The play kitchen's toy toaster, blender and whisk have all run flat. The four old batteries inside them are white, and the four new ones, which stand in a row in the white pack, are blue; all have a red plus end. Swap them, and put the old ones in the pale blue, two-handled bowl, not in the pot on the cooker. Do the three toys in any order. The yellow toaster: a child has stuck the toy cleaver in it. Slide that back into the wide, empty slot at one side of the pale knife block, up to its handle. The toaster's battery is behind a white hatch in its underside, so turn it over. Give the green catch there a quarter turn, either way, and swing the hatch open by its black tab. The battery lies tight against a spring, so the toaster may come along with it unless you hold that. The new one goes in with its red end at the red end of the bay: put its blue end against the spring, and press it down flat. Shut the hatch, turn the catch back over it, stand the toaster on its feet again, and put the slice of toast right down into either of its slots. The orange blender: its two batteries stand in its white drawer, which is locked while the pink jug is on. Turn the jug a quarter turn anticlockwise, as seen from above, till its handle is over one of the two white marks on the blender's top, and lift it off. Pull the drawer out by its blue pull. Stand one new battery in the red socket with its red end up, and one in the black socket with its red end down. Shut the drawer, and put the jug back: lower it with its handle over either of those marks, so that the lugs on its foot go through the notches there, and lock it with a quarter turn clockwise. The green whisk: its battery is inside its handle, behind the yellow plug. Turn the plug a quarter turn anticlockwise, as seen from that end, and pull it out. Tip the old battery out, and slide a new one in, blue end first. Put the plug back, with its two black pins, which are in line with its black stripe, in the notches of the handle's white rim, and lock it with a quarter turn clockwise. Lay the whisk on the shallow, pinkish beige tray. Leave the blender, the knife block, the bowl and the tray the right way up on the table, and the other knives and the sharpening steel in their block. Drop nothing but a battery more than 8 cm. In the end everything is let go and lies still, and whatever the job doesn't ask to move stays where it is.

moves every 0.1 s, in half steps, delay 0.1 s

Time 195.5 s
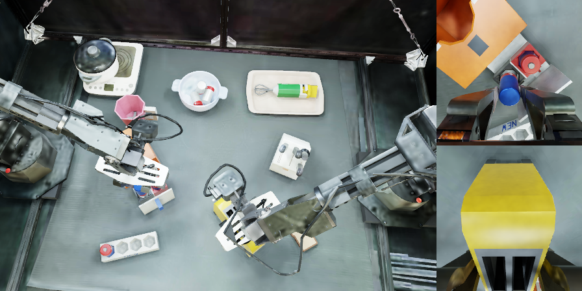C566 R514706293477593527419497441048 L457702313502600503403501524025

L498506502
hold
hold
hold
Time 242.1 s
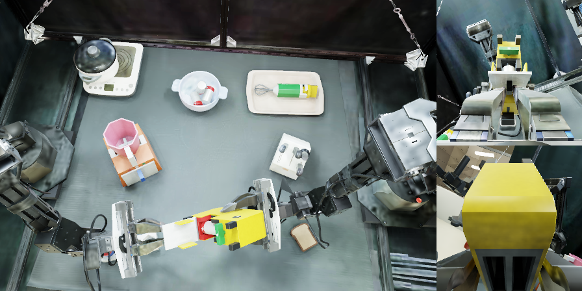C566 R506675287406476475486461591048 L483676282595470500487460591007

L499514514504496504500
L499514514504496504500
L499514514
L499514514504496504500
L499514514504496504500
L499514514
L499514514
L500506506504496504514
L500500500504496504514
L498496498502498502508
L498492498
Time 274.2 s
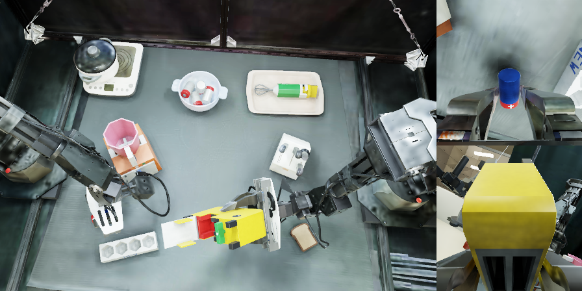C566 R506674288406476475486461591048 L433711298479597489459501591026

L554400474517520485490
L570408471521520484490
L579412470523520482490
L579410464524518480490
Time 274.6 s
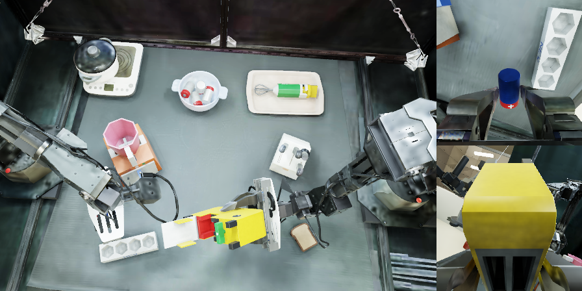C566 R506674288406476475486461591048 L442697294486599500468496595026

L577406458524520478490
L574404449524518476490
L574402447526518474490
L574404447528518472490
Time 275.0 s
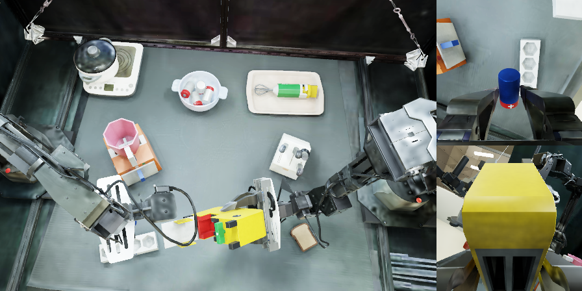C566 R506674288406476475486461591048 L456681287499599514477486596026

L576404448528518470490
L576422456526514472490
L575438466524512474490
L570452475522510478490
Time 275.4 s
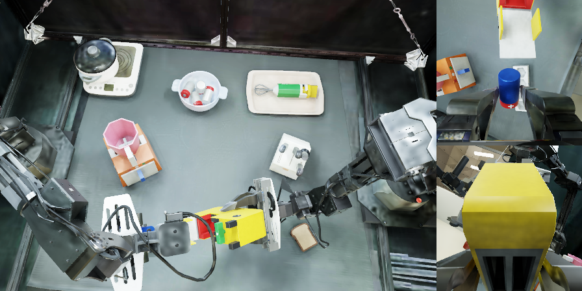C566 R506674288406476475486461591048 L468667279515594530483473595026

L571476489522508480490
L568492497519508481490
L562502505517506485490
L542496505511504489490
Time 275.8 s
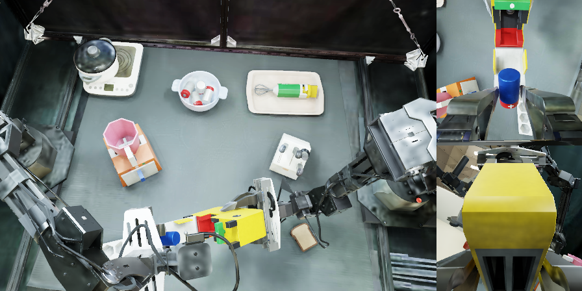C566 R506674288406476475486461591048 L481665278526587541485461591026

L533498509507502490490
L531500512503500492490
L531502514
L527500516
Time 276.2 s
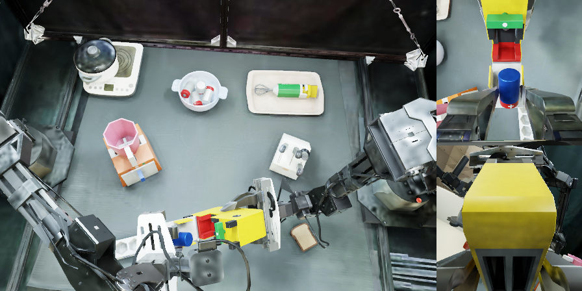C566 R506674288406476475486461591048 L485668278528586543486459590026

L523498514
L523498514
L525500518
L525500520
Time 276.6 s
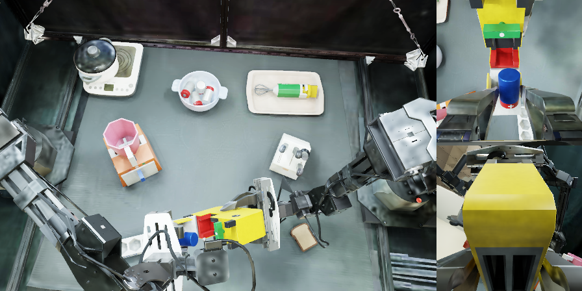C566 R506675288406476476486461591048 L488669279529586543487459590026

L523498520
L515492511
L510488505
L506488504
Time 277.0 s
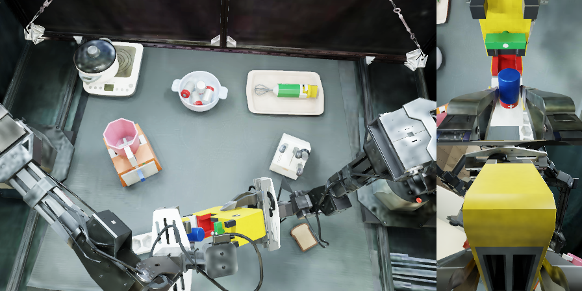C566 R506675288406476476486461591048 L490671281529586543485459590026

L506486504
L506486504
L506486504
L504486504
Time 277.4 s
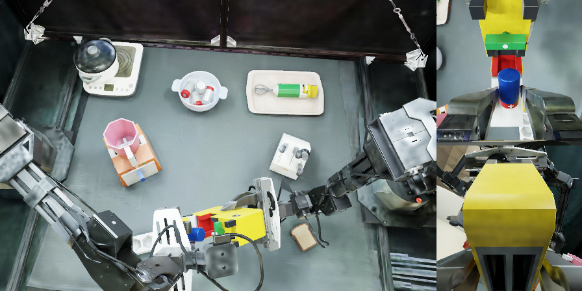C566 R506674288406476476486461591048 L490671281529585544485459590026

L504490502
L502490500
L500492500
L500492500
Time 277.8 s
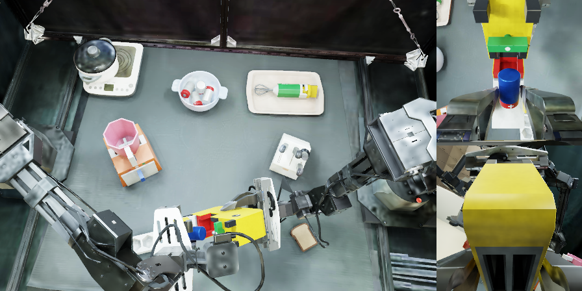C566 R506674288406476476486461591048 L491670281530585544485459590026

L500494500
L500496500
hold
hold
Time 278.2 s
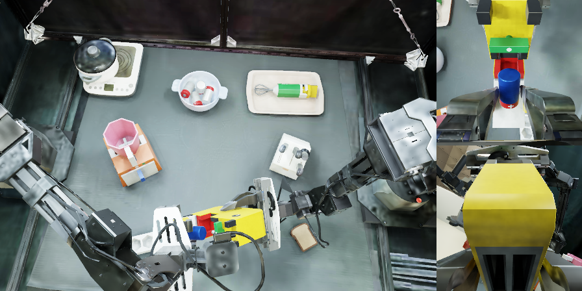C566 R506674288406476476486461591048 L491669281530585543485459590026

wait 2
L504502502
L508506505500502502490
L512508505
L512510505
L506512500
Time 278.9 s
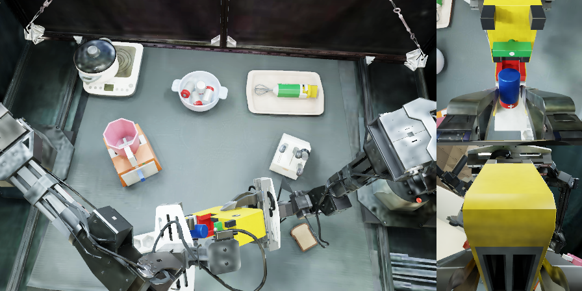C566 R506674288406476476486461591048 L492669282531585543485460590026

L502512498
L500512496
L500512496
L500512496
L500512496
L500510498
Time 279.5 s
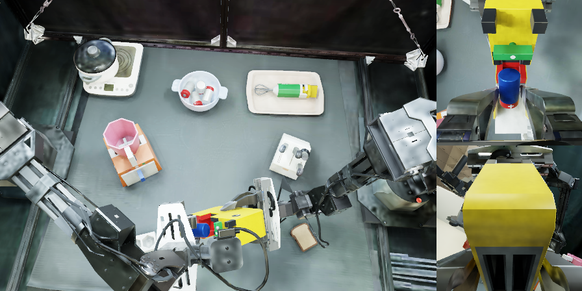C566 R506674288406476476486461591048 L493670282530585543485460590026

L500506498
hold
hold
hold
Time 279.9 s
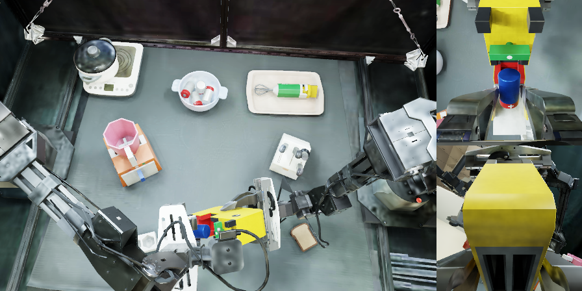C566 R506674288406476476486461591048 L493671282530585543486459590026

hold
L504504502
L508506505
L512508505
L514508507
L515508509
L513508509
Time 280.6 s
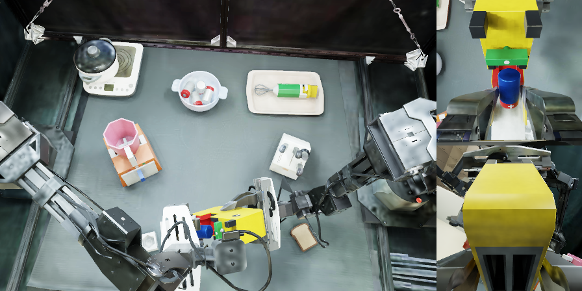C566 R506674288406476476486461591048 L494672282530585543486459590026

L514502507
L517498507
L514496503
L512494505500502496490
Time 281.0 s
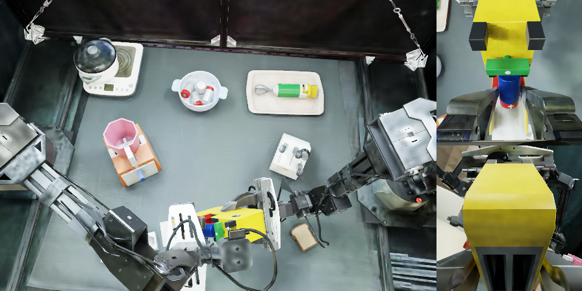C566 R506674288406476475486461591048 L497672283530585543486460590026

L510490505500504494490
L510488505501504492490
L512494507503508482490
L512496507504512470490
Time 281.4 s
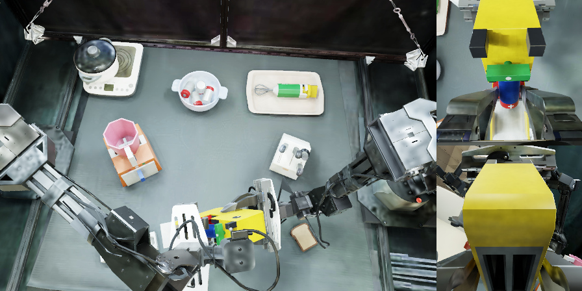C566 R506674287406476475486461591048 L498673283533584542487460591026

L508492505502512474490
L508492507504512476490
L508494507504510476490
L508496507502510478490
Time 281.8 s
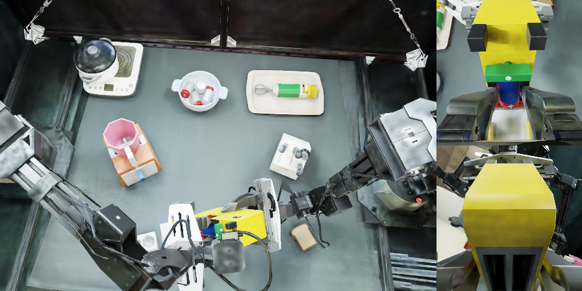C566 R506674287406476475486461591048 L500674284546578542487459590026

L508496507502510478490
L509498509504510478490
L510498507504510478490
L506498506503506486490
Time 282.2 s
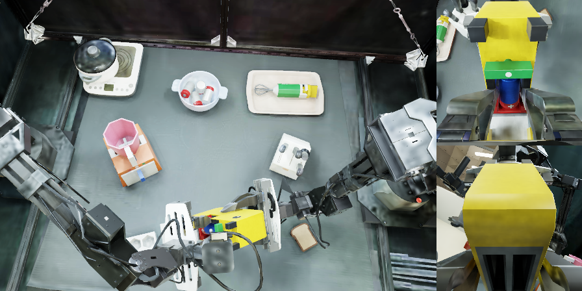C566 R506674287406476475486461591048 L501675285557572540487460591026

L504496504501504492490
L502494504
L504494506
L504494506
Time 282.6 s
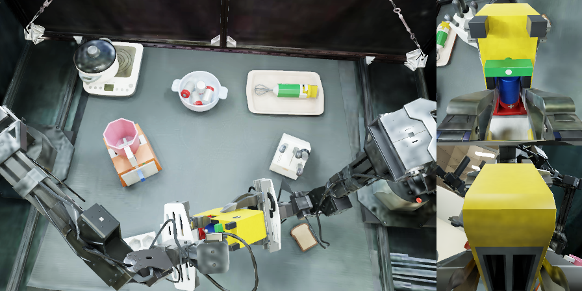C566 R506674287406476475485461591048 L501676285560570539487460591026

L504494506
L502494504
L504494506
L502498504502500498514
L502498500502500498512
L502498500500502498510
hold
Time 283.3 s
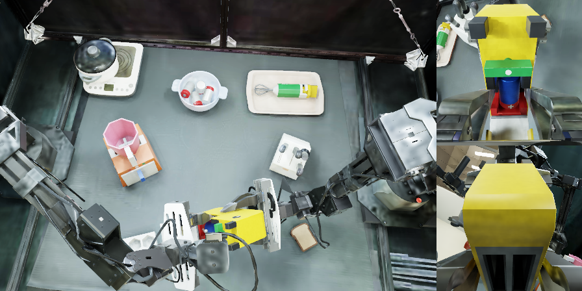C566 R506674287406476475486461591048 L502676285560569540487460591036

L487476487
L474454476500500496500
L460438467
R500500496 L453432460
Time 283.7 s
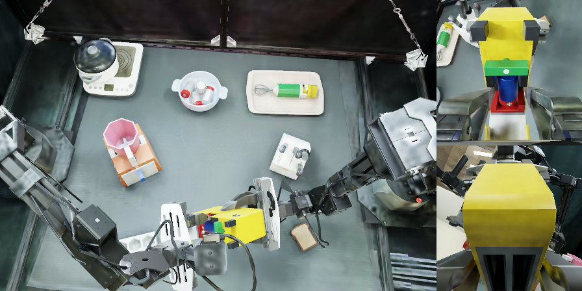C566 R506674288406476476487461591048 L500672284560569540486459590036

R503500492 L440446467498504494500
R503500492 L428458472501504488500
R500500494 L431470481503504488500
R500500494 L427496488505504488482
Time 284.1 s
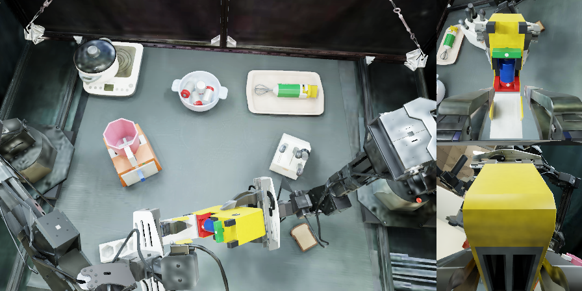C566 R506674288406476476487461591048 L489663277565566539486460591036

R500500494 L422514498505504486482
L424522500505504486490
L430536503507506488500
L441548510507506488500
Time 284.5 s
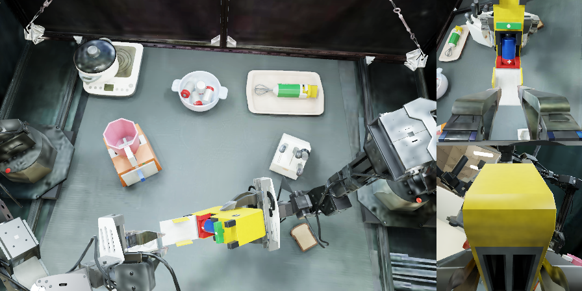C566 R506674288406476476486461591048 L478666277569560539484460590019

L451550514505506488500
L465538513505504492500
L487530515504504494500
L503528518504504496500
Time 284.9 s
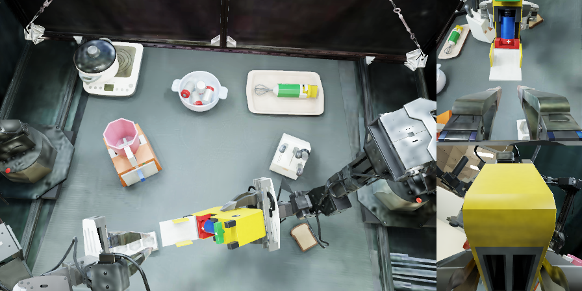C566 R506674288406476475486461591048 L471672278574556538483460590019

L509528519
L509526519502500496500
L508522521
L509524519
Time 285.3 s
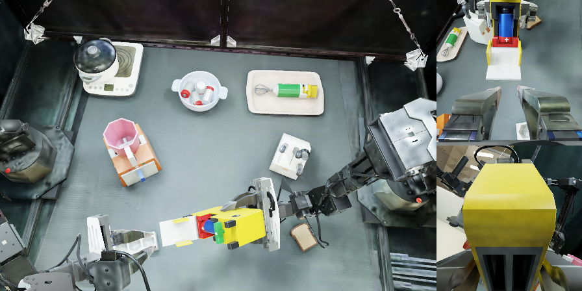C566 R506674288406476475486461591048 L472675279576554536484462591019

L507526519506500500500
L507526519506500498500
L507524519
L503520516
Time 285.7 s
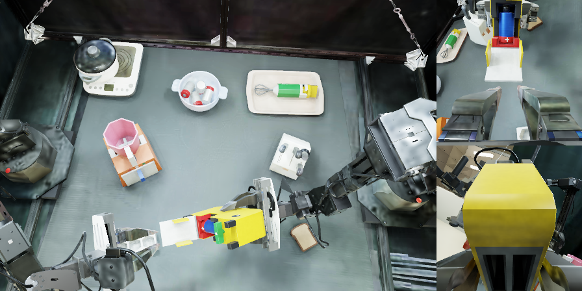C566 R506674288406476475486461591048 L474677280577552536484461591019

L501516514
L499514512
L497514512
L497514512
L497514514
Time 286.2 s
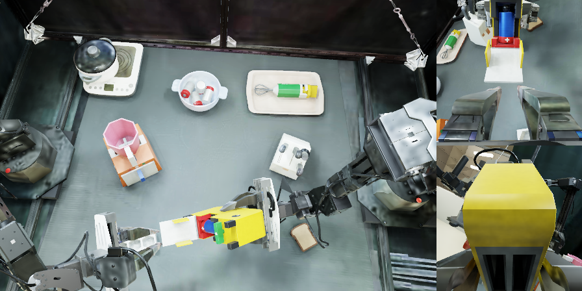C566 R506674288406476475486461591048 L474678281577552536484461591019

L499510510
L500506506
hold
hold
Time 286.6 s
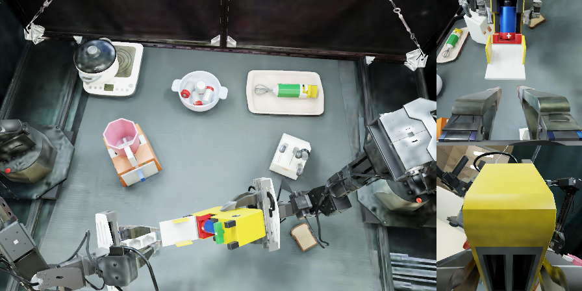C566 R506674288406476475486461591048 L474679282577552537484459590019

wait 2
L517460491496502498500
L534418480492506495500
L554412476494504498500
L562428477
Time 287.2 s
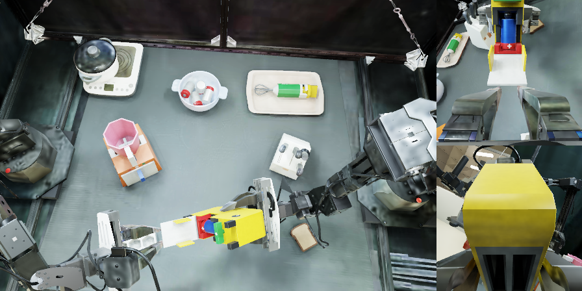C566 R506674288406476475486461591048 L478672280578552535486460590019

L573452488
L577468494
L558476496
L550484498
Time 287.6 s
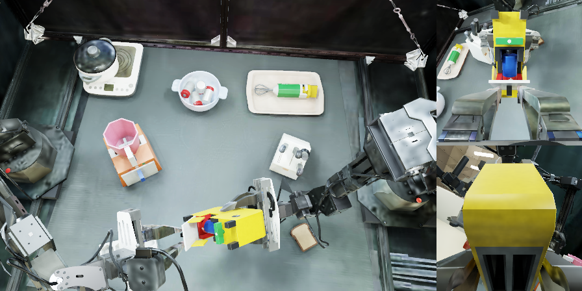C566 R506674287406476475486461591048 L490666280577552536485460590019

L544492499
L544494501
L536492501
L530492500
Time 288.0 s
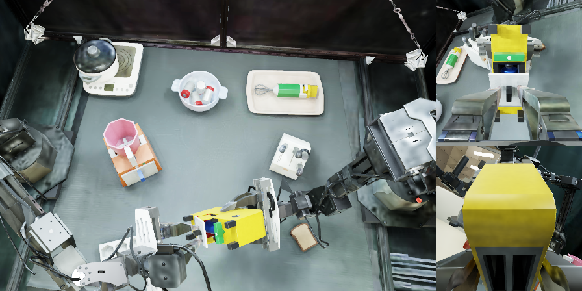C566 R506674287406476475486461591048 L495667281577552536485460590019

L526492498
L524492500
L522492500
L518490499
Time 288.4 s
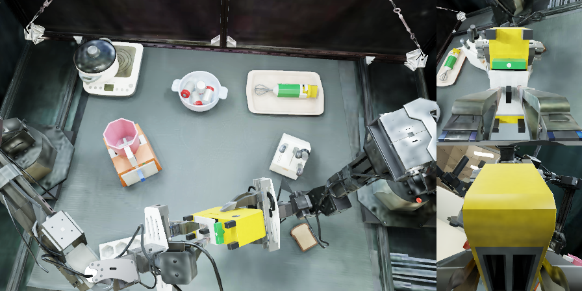C566 R506674287406476475486461591048 L499668282577552536485460590019

L512488495
L509486493
L504490496500502498500
L502496498
L502498498
hold
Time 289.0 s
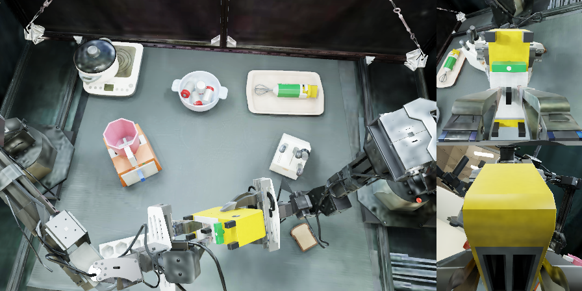C566 R506674287406476475486461591048 L500669282577552536485460590019

L502496500
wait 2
L502496500
L502496500
L502496500
hold
L479478488500500502507
L456460475498500504507
L482436469498500502505
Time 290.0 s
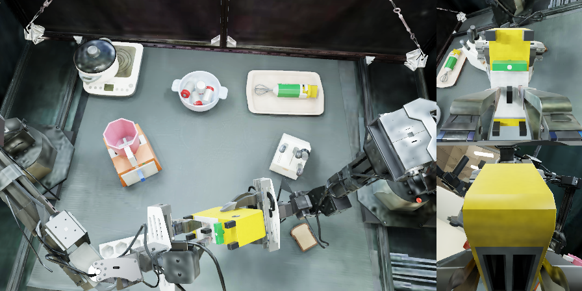C566 R506674287406476475486461591048 L498668282576553538485458589025

L519416457494502498500
L526436472529526514500
L515468487564548531500
L504486494583560540500
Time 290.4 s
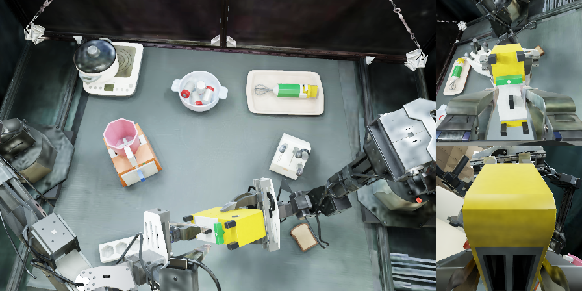C566 R506674287406476475486461591048 L499659278576553536503441581026

L503488492587564543500
L501490490589564543500
L501490490587564543500
L499492492589564543500
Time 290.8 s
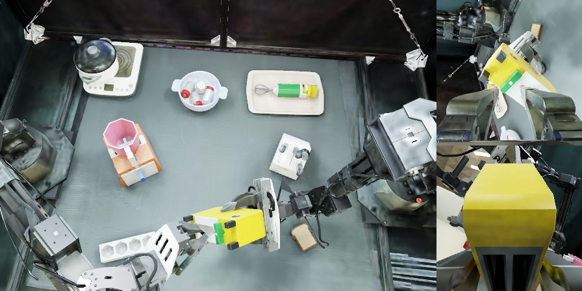C566 R506674287406476475486461591048 L500658278576554537543416533026

L499492492589564543500
L497496492554542526500
L495492492519518509500
L495492492
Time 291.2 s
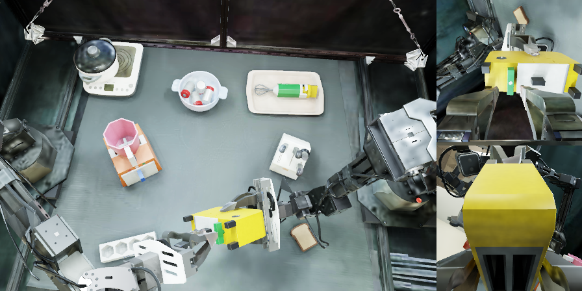C566 R506674287406476475486461591048 L501659278575554538564426479026

L495490492
L495490492
L495490492
L495490492
L495492492
L496494496
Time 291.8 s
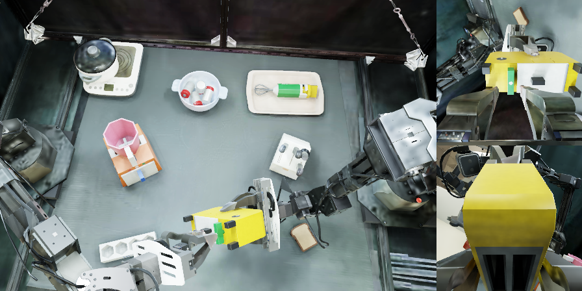C566 R506674287406476475486461591048 L500658277576554537563426477026

L498496498
hold
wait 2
L508506505
L514510507
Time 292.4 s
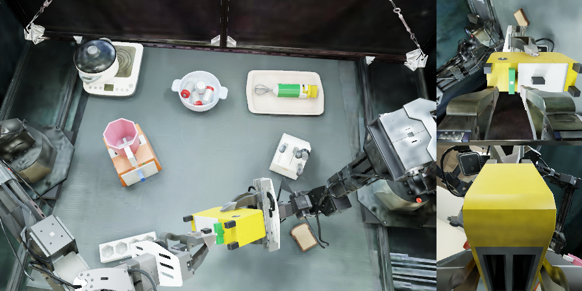C566 R506674287406476475486461591048 L500658277576554536563426477026

L517514511
L519516513
L519520517
L519524517
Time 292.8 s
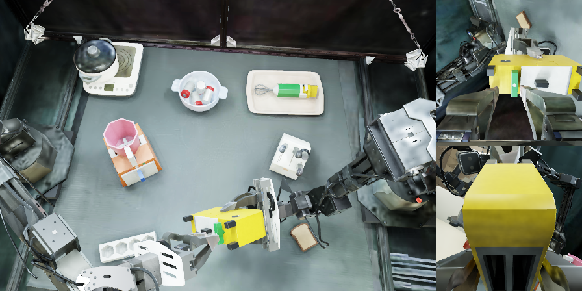C566 R506674287406476475486461591048 L502658277577554534562425477026

L517526515
L515524515
L511520513
L509516511
